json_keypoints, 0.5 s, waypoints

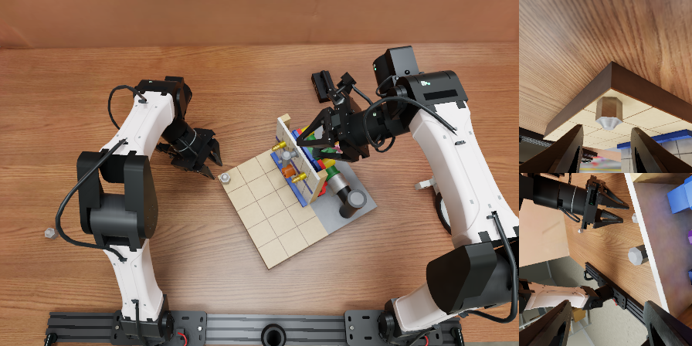R 313 -61 270, -5 80 -60, 0 -60 -80, 57. L 344 139 80, -27 -46 -85, 89 -46 -3, 36. Camera 25 33 888, 36 0 -93, 0 -100 0
{"right": {"points": [318.5, -157.6, 341.6, 312.9, -38.4, 301.0, 312.7, -84.3, 239.2]}, "left": {"points": [375.9, 194.7, 181.0, 369.0, 126.2, 78.8, 319.0, 152.0, 80.4]}}

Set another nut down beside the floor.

{"right": {"points": [318.5, -157.5, 341.6, 312.8, -38.0, 301.6, 312.7, -84.3, 239.1]}, "left": {"points": [379.4, 193.9, 191.4, 375.2, 125.3, 89.0, 325.4, 152.5, 88.5]}}
